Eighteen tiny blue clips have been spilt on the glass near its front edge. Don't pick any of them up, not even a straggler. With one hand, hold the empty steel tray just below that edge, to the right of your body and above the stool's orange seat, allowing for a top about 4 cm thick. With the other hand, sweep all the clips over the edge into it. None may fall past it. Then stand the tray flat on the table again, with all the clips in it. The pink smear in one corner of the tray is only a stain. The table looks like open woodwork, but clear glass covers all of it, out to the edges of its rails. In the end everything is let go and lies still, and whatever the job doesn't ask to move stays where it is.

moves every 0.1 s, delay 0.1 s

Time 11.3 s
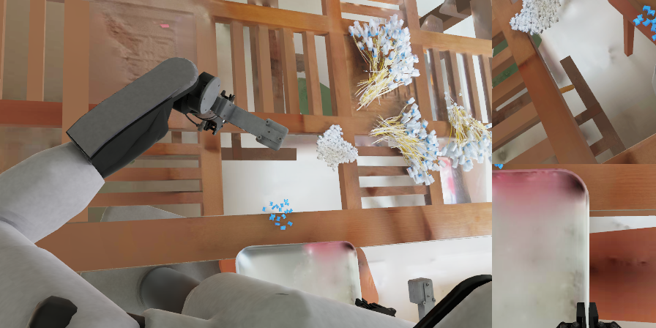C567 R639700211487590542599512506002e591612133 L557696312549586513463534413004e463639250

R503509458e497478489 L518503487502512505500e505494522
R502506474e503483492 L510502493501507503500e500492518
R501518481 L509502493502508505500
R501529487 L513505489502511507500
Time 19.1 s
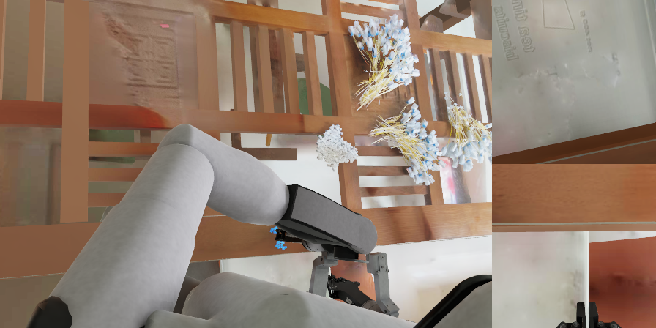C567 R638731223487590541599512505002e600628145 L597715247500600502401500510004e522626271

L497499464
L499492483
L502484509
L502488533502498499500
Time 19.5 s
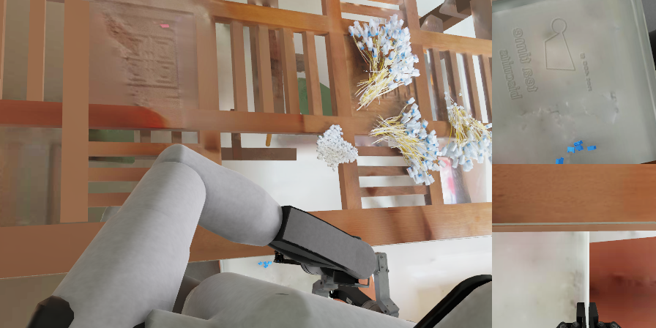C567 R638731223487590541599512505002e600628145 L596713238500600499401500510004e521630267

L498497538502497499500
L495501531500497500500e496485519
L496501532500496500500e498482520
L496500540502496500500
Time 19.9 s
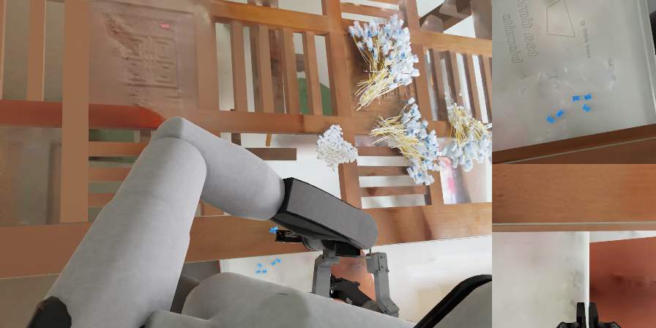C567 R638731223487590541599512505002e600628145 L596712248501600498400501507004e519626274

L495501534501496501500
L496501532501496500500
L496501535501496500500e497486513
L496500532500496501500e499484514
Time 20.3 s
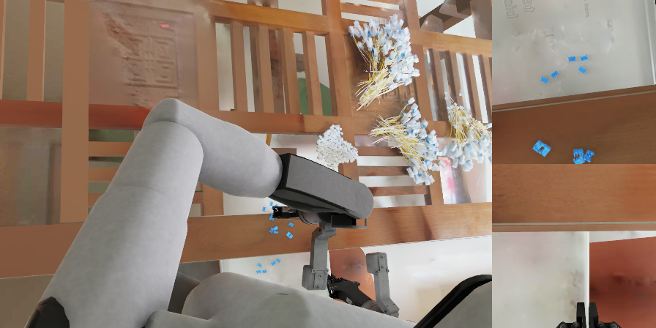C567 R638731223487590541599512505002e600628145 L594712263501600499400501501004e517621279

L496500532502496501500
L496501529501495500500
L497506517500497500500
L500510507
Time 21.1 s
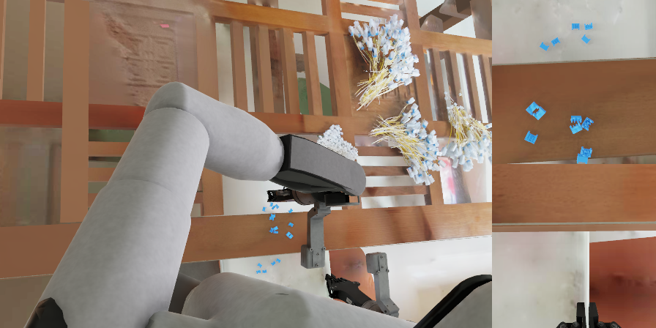C567 R638731223487590541599512505002e600628145 L593715270500600501400500494004e518617282

L501501470
L502500470
L502500466
L502500468
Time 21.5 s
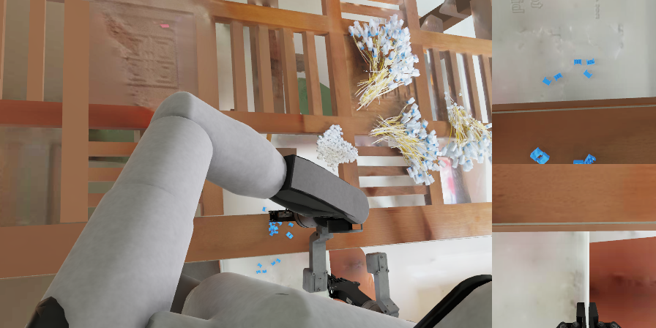C567 R638731223487590541599512505002e600628145 L593715258500600501400500494004e520619280

L501500469e510500494
L502500466e510503491
L502499472
L501500471
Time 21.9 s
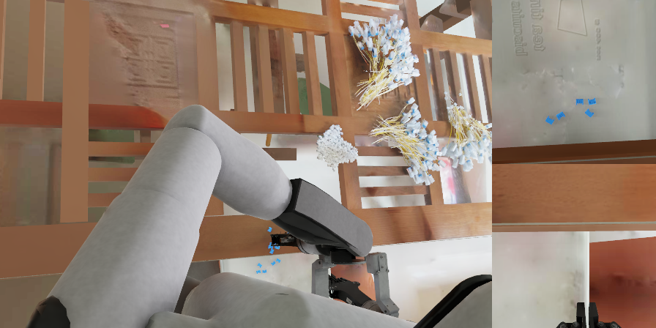C567 R638731223487590541599512505002e600628145 L594715248500600501400500494004e523621277

L502500469
L500493482
L499485504497499500500
L501489530
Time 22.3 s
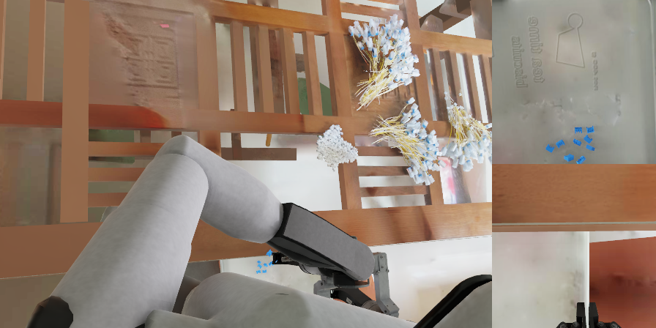C567 R638731223487590541599512505002e600628145 L594713239499600500400499495004e521628270

L501496537e498481522
L500499540e500479523
L500499532
L500500528
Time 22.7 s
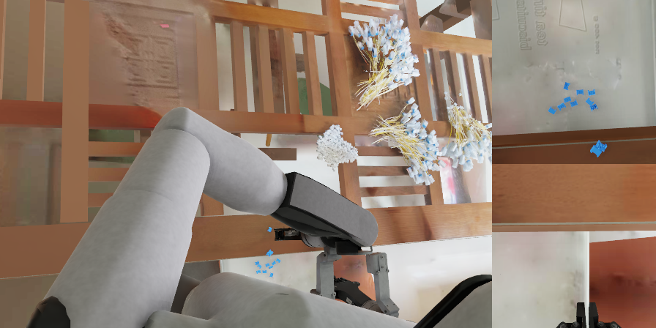C567 R638731223487590541599512505002e600628145 L595711252500600500400500495004e520622277

L500500531
L501499538e499484514
L501499527e502484512
L500499524
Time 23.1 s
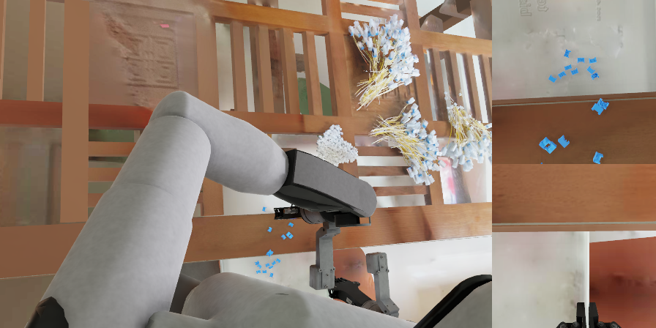C567 R638731223487590541599512505002e600628145 L595711263500600499400500494004e519619281

L500500519
L500500519
L500499516
L501499510e503490506
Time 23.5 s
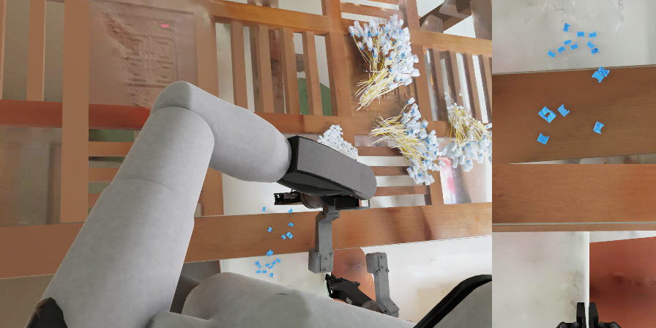C567 R638731223487590541599512505002e600628145 L595711270500600500400500495004e519616282

L500492510e502486509
L499485515
L500489510
L501496503
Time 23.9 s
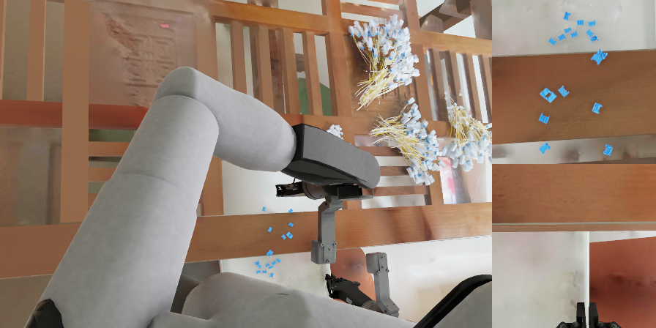C567 R638731223487590541599512505002e600628145 L595708274500600500400500494004e519612285

hold
hold
L492505496
L485509493
L481513491
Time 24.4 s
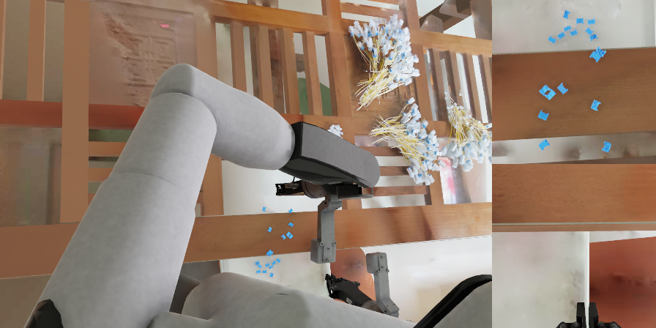C567 R638731223487590541599512505002e600628145 L593708274500600501400500494004e518612286

L481513491
L488513494
L495514497e502500499
L500509490e506499498
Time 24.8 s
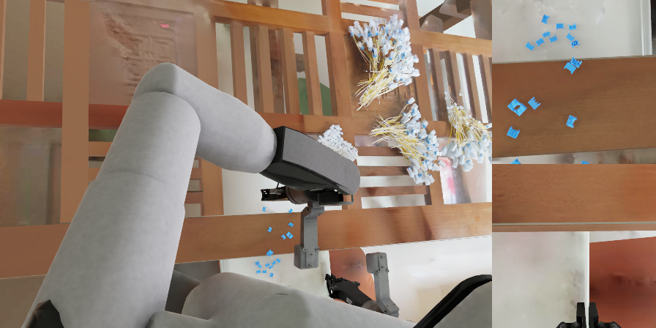C567 R638731223487590541599512505002e600628145 L588714271500600500400500494004e514614286

L500503483
L502500470
L502501462
L502501472
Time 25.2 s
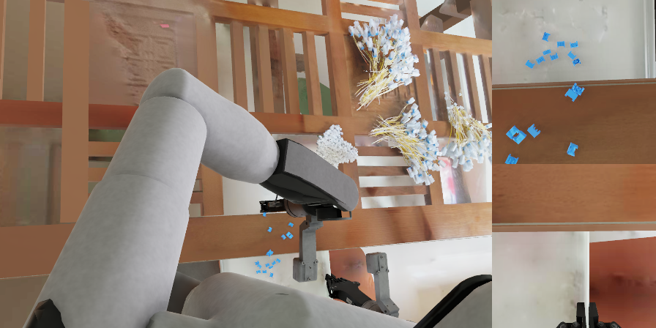C567 R638731223487590541599512505002e600628145 L588715266500600501400500493004e516615285

L501500473
L501500469
L501500472
L501500473
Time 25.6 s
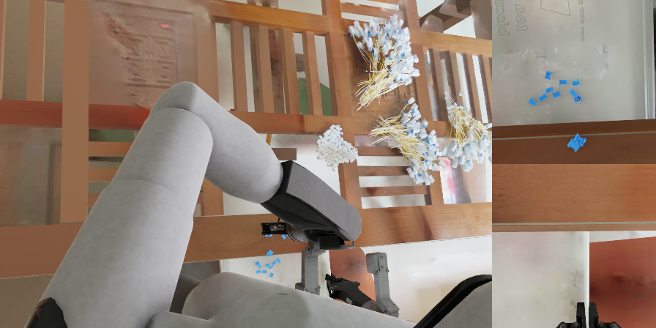C567 R638731223487590541599512505002e600628145 L589715252500600501400500494004e519617282

L502501469
L501500471
L501500475
L501501474
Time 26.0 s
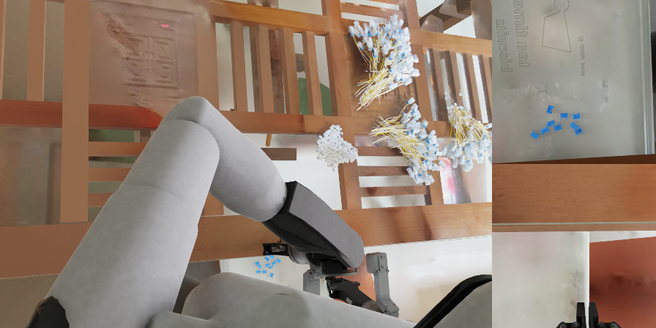C567 R638731223487590541599512505002e600628145 L589715242500600501400500494004e522619279

L500493489
L498485511
L508489530500502499500
L515497534500503498500
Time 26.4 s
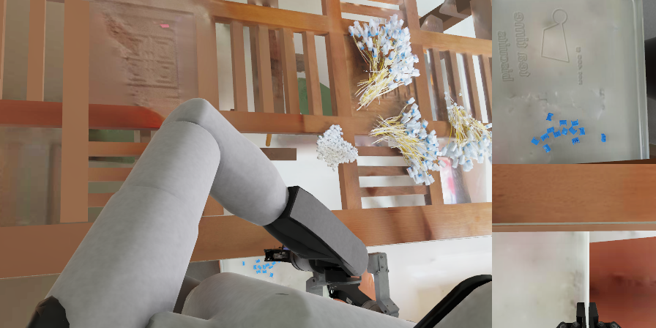C567 R638731223487590541599512505002e600628145 L589712241500600500400500496004e522619279

L514500529501502498500
L513500529501502498500
L516501531500503498500
L514500529501502498500
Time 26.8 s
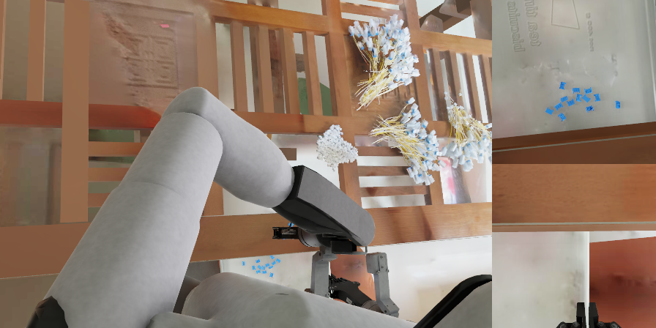C567 R638731223487590541599512505002e600628145 L595712252502600499400502501004e522616281

L515500528501503498500
L517500529500504498500
L515500528501502498500
L513500525501503498500
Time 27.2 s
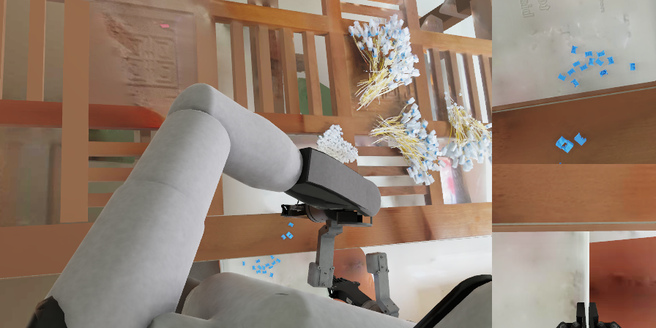C567 R638731223487590541599512505002e600628145 L601712264505600500400505506004e524615281

L513500523500505498500
L507505513
L502511501
L499509487
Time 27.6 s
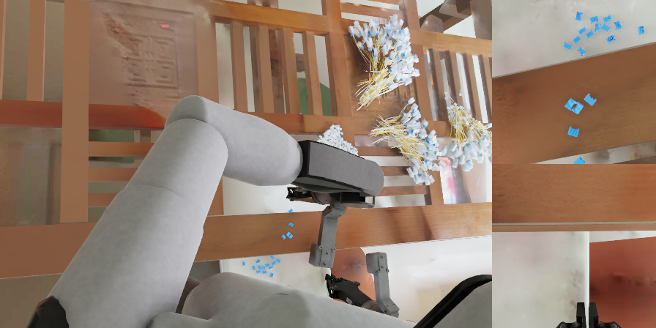C567 R638731223487590541599512505002e600628145 L605713272507600501401507511004e524618279

L498504476
L498501469
L496501464500500501500
L497501474
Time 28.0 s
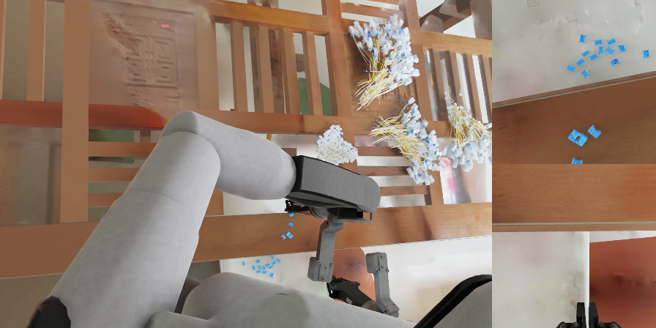C567 R638731223487590541599512505002e600628145 L604715263507600501401507510004e523622275

L499500472
L498500468
L498500473
L498500471
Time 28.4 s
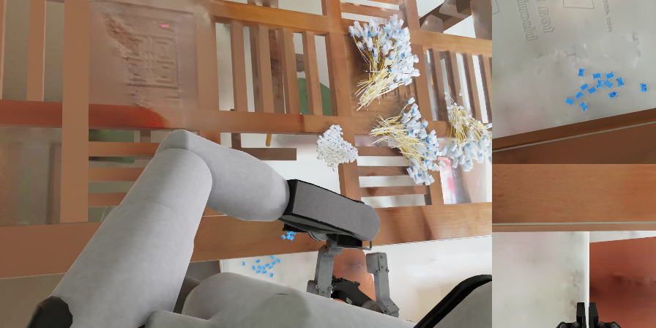C567 R638731223487590541599512505002e600628145 L603715252506600501401506510004e522628270

L498499469499500499500
L498500471e498507492
L498500477499501499500
L497500475500500498500
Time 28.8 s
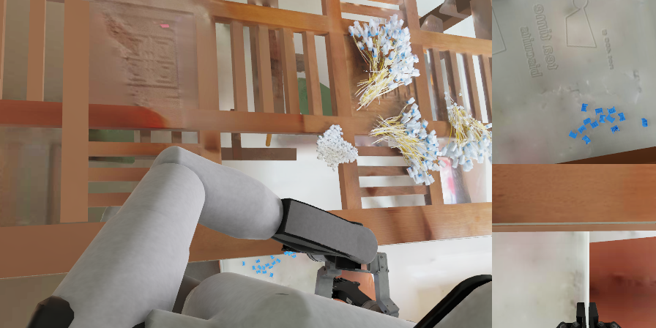C567 R638731223487590541599512505002e600628145 L602715243507600500401507510004e520631266

L498493489
L500486512
L498489531501498501500
L494496536501497502500e499482524
